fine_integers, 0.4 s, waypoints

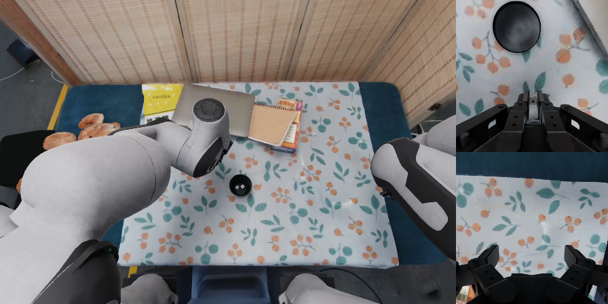R 335 -436 202, 0 1 -100, -100 -5 0, 85. L 429 37 95, -1 0 -100, 66 -75 -1, 10. Camera 144 -13 896, 36 1 -93, 0 -100 -2
33471,-43576,20186,-22695,21620,28,8454,42852,3692,9468,-29331,-11095,82,983

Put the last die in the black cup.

33473,-43576,20187,-22698,21629,36,8495,35235,-3548,11137,-30485,-7532,76,34
